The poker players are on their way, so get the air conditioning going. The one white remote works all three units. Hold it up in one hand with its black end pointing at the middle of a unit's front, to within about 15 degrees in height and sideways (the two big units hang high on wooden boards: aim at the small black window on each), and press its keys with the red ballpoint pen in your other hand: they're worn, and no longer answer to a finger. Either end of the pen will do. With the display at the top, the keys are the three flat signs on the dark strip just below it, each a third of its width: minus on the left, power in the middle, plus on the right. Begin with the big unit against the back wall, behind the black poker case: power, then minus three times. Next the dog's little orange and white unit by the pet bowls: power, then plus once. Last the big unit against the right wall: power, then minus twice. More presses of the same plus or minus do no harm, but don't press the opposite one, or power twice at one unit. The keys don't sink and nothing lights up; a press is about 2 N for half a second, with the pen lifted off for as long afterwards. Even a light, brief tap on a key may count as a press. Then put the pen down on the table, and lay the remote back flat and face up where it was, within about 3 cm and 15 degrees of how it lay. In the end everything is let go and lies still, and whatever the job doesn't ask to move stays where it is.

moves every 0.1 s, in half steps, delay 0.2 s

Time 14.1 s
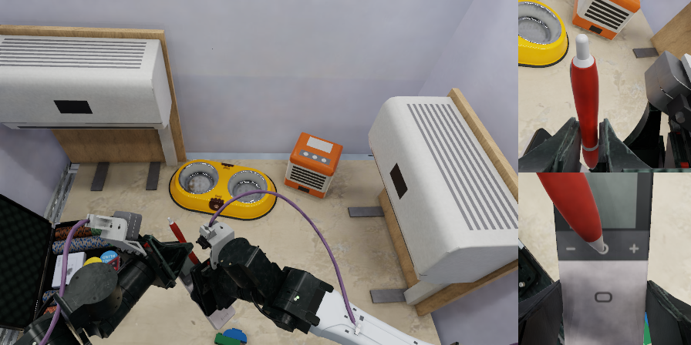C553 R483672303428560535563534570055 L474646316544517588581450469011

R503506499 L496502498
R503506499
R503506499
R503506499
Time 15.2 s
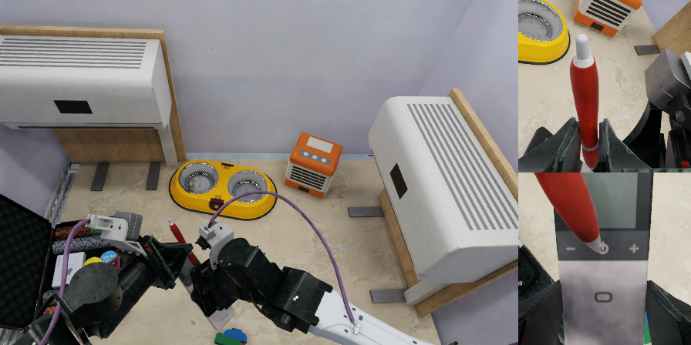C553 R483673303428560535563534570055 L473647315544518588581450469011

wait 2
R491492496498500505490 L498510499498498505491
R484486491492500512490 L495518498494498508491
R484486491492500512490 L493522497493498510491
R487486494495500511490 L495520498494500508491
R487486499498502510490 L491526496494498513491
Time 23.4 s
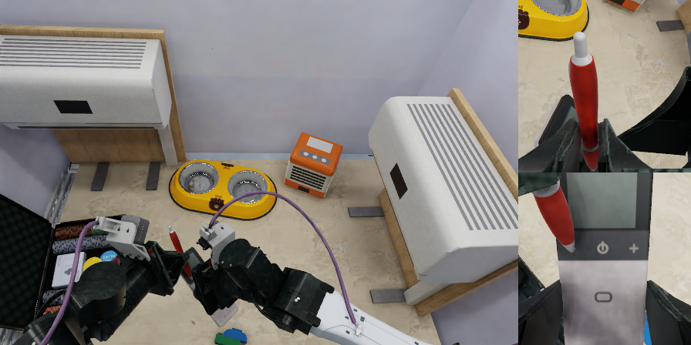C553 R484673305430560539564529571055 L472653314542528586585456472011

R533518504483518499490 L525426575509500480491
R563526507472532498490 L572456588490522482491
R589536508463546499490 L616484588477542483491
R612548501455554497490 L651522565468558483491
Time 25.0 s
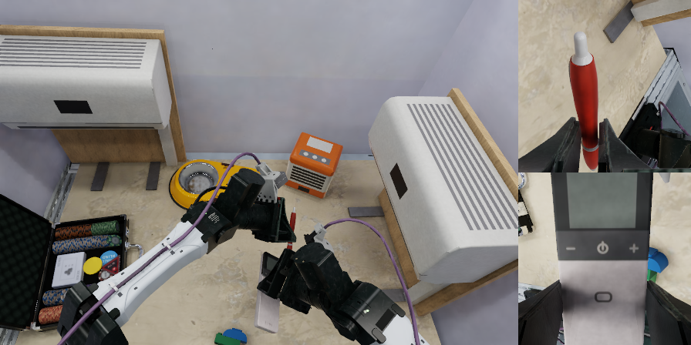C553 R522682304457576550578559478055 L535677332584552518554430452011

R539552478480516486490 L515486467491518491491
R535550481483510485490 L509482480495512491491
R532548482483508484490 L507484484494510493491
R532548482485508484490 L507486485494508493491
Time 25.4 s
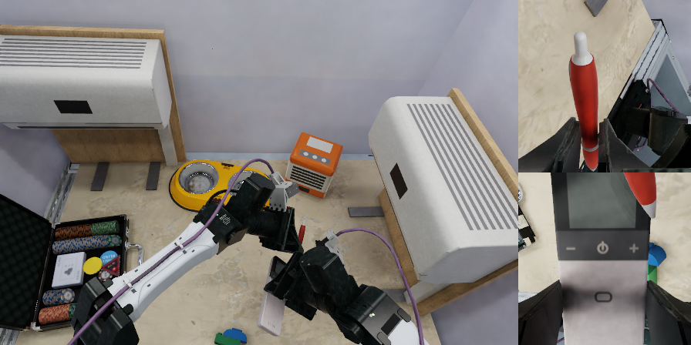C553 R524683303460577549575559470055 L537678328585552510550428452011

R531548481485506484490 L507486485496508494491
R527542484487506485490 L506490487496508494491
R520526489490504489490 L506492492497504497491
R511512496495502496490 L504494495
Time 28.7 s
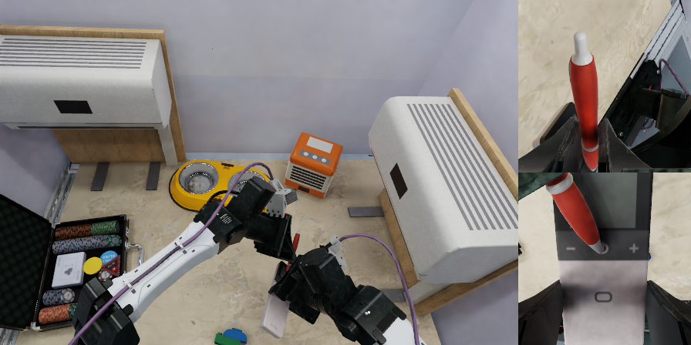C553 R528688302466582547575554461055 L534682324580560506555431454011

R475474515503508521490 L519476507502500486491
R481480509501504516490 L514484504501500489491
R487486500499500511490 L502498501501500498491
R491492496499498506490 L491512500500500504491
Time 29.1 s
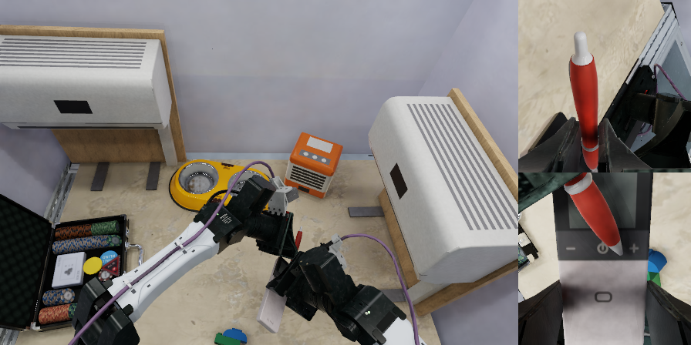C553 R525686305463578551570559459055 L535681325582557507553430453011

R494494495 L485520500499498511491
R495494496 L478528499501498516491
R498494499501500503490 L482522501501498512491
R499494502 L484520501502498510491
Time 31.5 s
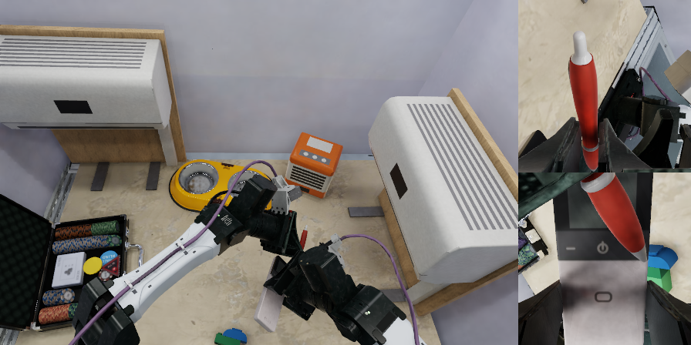C553 R524686305461578550568561459055 L538678325586552505547426452011

L496502500
L496502500
L495500502
L496498500
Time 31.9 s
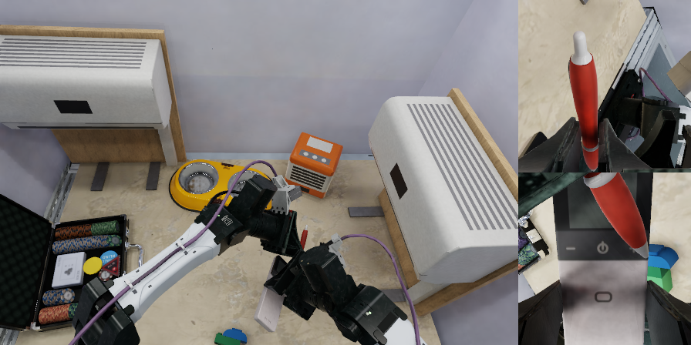C553 R524685304461578550568561459055 L538678325586552505547426452011

L497498501
L497498501
L497498501
L497498501
L510480527514494493491
L522462552529488485491
R506506501502506495490 L546452558532496479491
R516512499504514486490 L569446556529504476491
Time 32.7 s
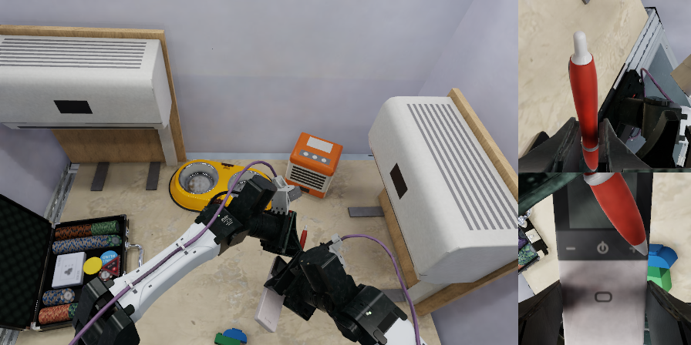C553 R524685304461578550568560459055 L538678325585552506548426452011

R534516498510528474490 L583440529529518471491
R547520497514538465490 L591444502530528468491
R565512503525546459490 L580446464534534469491
R576502513533550458490 L576430440541538468491
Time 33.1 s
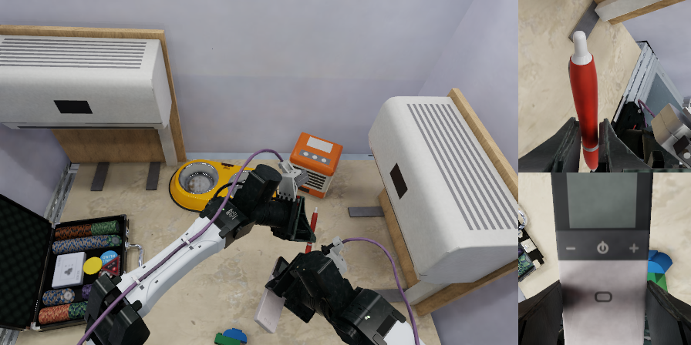C553 R526686303471579555570556456055 L546670334591540513540429442011

R583482520543550458490 L565404426554536468491
R585468526551550460490 L553388423563534467491
R582450527561546464490 L529376423571526469491
R578438527565540468490 L506362419576520469491
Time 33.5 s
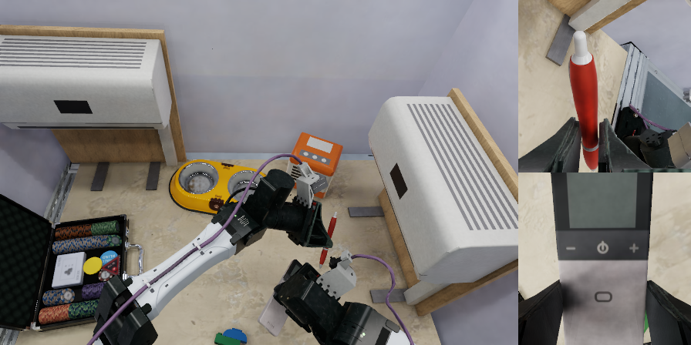C553 R531686302492573567571552452055 L554666328595531506526435429011

R572434526565534473490 L487368423574512472491
R563430525562528476490 L479378435573506474491
R552438522553522480490 L481408456562500480491
R543448517543516482490 L486442474549498485491
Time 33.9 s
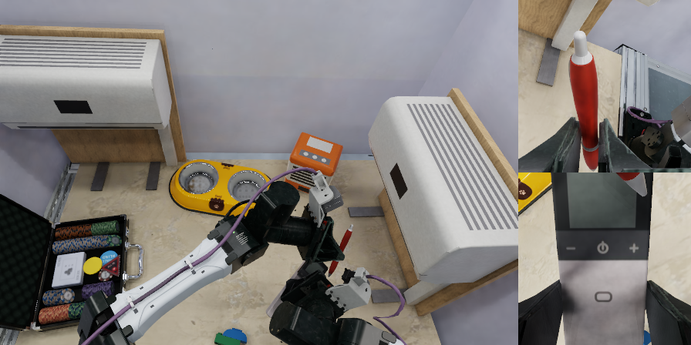C553 R538679304509554584570557457055 L555654316598522503513456411011

R535466514530512483490 L496468489534496489491
R529478509520510485490 L503482497521498492491
R525488507514508484490 L506482496514498493491
R520492505511506485490 L508474493512500492491
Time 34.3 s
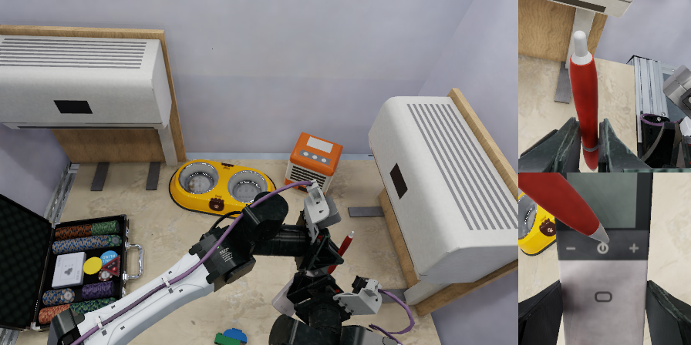C553 R541673306515539591569562463055 L551647312599516507511474404011

R517496506509504484490 L508472493510500492491
R515498505507504484490 L507474490508502493491
R514500504507504485490 L507476490508502493491
R512502503504502486490 L503480493504500495491
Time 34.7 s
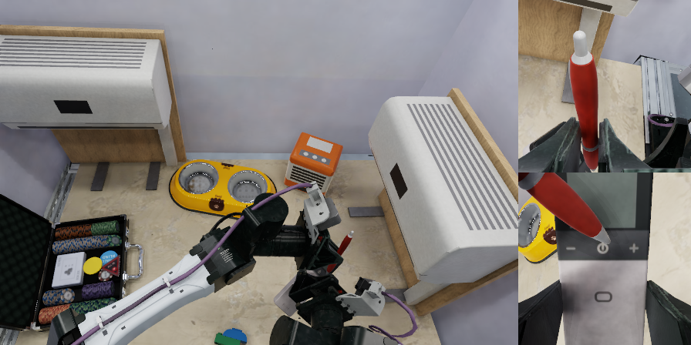C553 R542671306517536592569563463055 L552647312599515508511476404011

R508502502503500493490 L500482496
R504504500 L496488498
R500506500 L496490500
R500508500 L497492501
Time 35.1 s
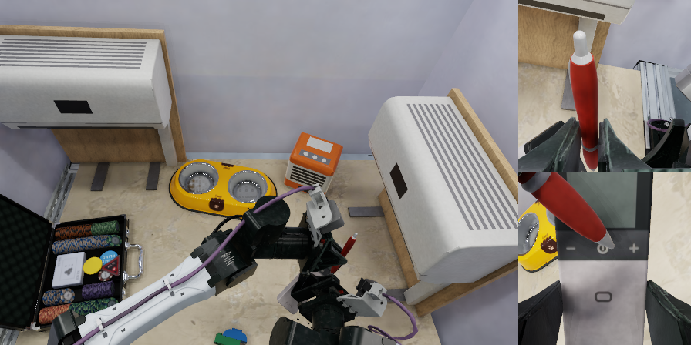C553 R543670306519532593571561464055 L553645311599513508511478403011

R498508499
R498508499
R498506499
R498504499
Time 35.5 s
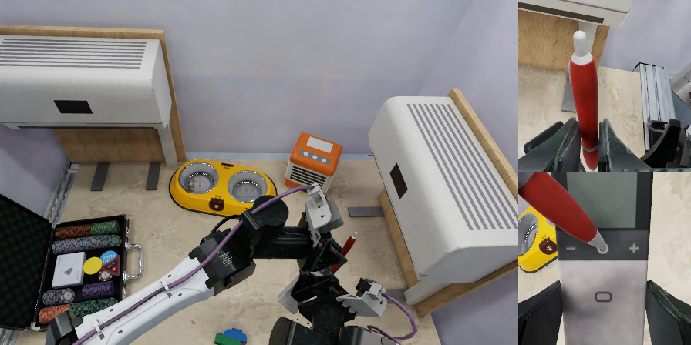C553 R543671306520532593572560464055 L552644311599512508511479403011

hold
hold
hold
hold
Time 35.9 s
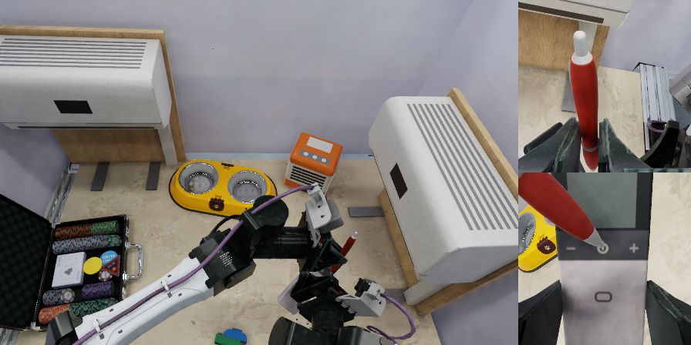C553 R543671306520532593572559464055 L552644311599512508511479403011

hold
L500506500
L500508500
L500508500
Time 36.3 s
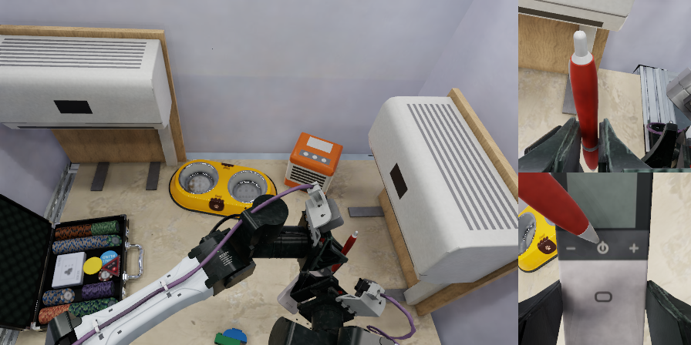C553 R543671307520532593572560464055 L552643311599511508510479403011

R497496501500502504490 L498518504498498505491
R494492504504502506490 L497526507498496508491
R494492504504502506490 L496526509499494511491
R494492504504502506490 L496524509500494509491
R496492505504502506490 L492530518505490513491
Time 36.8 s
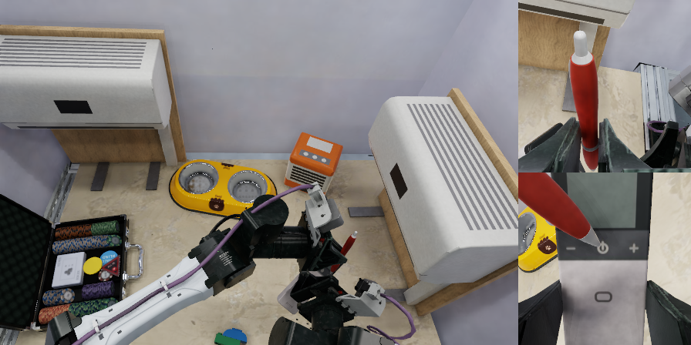C553 R543671307519532593572560464055 L552644311599513509512479403011

R497494503 L489534528509484515491
R498492504 L487536534510482516491
R500492504504502502490 L487536534510482516491
R503490503 L488530525509486513491
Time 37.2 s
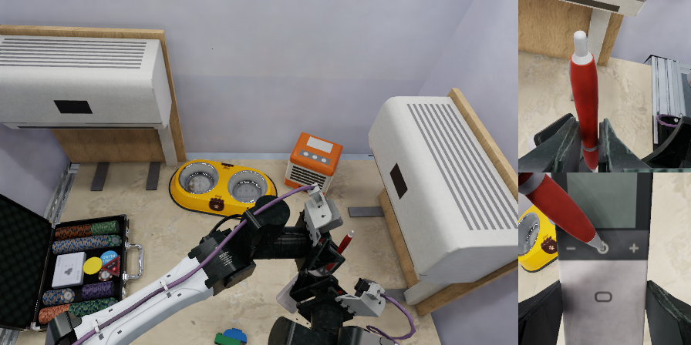C553 R543671307519532593571561465055 L551647314597519515519481404011

R503490503506504501490 L492524518506492511491
R505490504504504500490 L492522512505494509491
R505490504504504500490 L493520510505496509491
R505490504505502498490 L495520511503496508491
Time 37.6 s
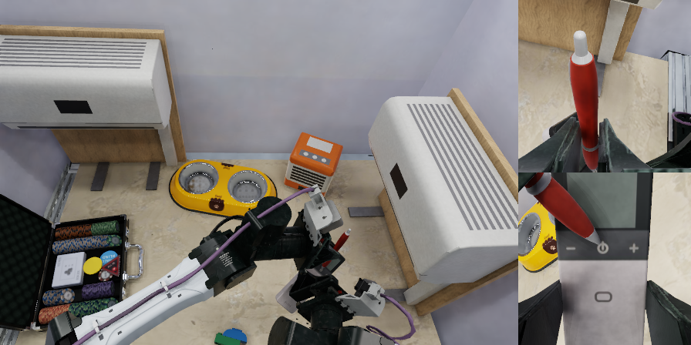C553 R542671307519532593570562465055 L550649315596521518522484404011

R505490504505502498490 L495520511503496508491
R503492503503502499490 L505500489497508497491
R502496501 L515478467490522484491
R519508493495500487490 L514478469491520485491
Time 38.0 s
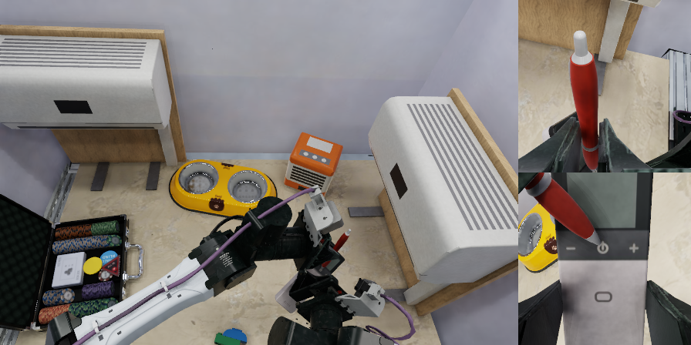C553 R542671307519532593570562465055 L550649315596521519522484404011

R533520485486498474490 L515476476494516484491
R532522484485498475490 L510482487497510488491
R522518486487498481490 L508488493498506490491
R511512490490498489490 L503502503501500498491
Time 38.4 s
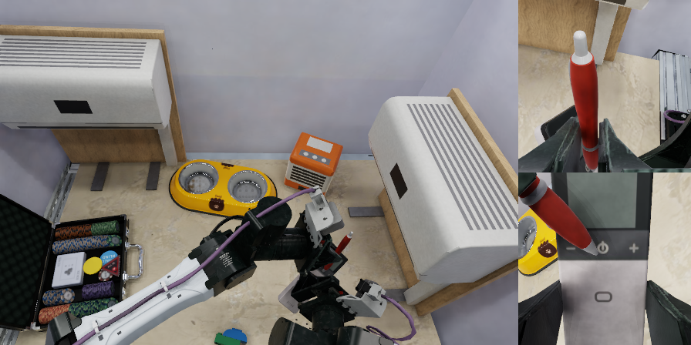C553 R545671306521531593573558464055 L551648313597519515518483403011

R505510494492498494490 L498512514503494503491
R502506495495498498490 L493520521503490508491
R500504496 L489528524506488511491
R501502498 L492524518505490509491
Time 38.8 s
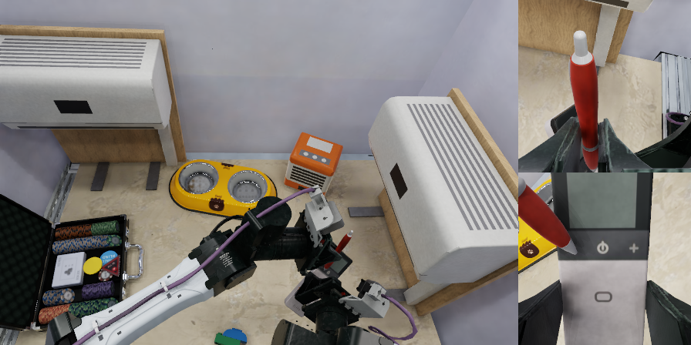C553 R547672306523531592576553463055 L551648314597519516520484403011

R501500498496500498490 L493524516503492508491
L493522516503492508491
L493522516501494507491
L493522516501494507491
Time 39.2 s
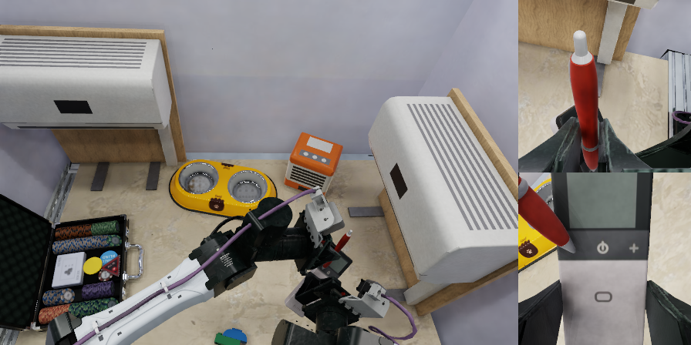C553 R547672306523532592577552463055 L551648314596520518521485403011

L493520516501494507491
R499500497 L502496495496506494491
R498504495494498504490 L514474474490520482491
R498504495495498502490 L514474474490520482491
R497504497 L513474475492518483491
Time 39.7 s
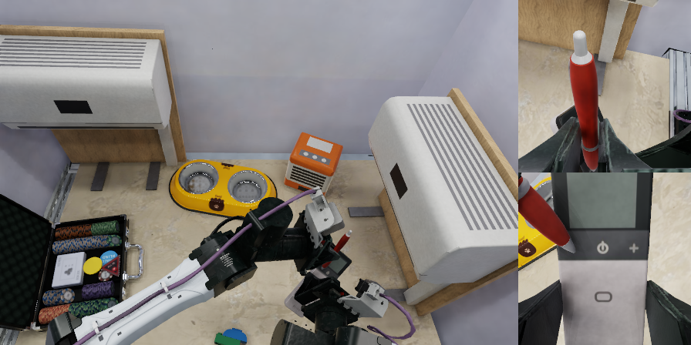C553 R547672306523532592577552463055 L551649314596521518521485403011

R497504497 L512482479492514488491
R497504497 L512486479493512490491
R495504496496498505490 L507498490495506496491
R495504496496498505490 L502508501497500501491
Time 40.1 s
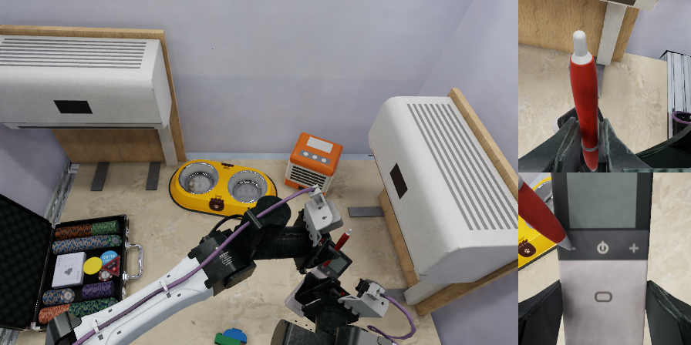C553 R547672306523532592577552463055 L550648315597520517520485403011

R497504497 L498516508500496504491
R498500499499500502490 L495522511501492507491
R502496501 L497520512501492507491
R504492502 L497518512502494505491
R503490503 L497516512502494505491
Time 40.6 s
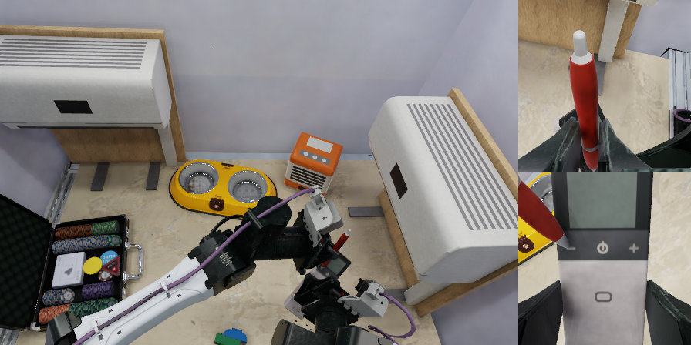C553 R547673305522535591577551462055 L550649315596521518522485404011

R503490503507502499490 L496516514502494505491
R503490503507500499490 L496514514502494505491
R503490503507500499490 L496514514502496505491
R501492503504500500490 L506492492497508492491
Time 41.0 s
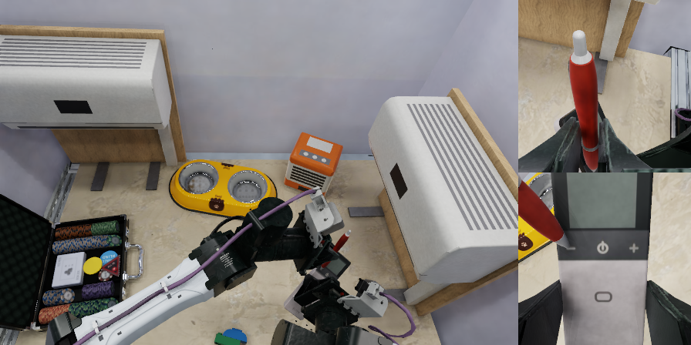C553 R547673305522535591577551461055 L550649315596522519522485404011

R502496501502500501490 L518468471491520481491
R502496501 L518470471491520481490
R502496501 L515470472490520482491
L514474474490518482491
L514478474491518485491
L514478474491516485491
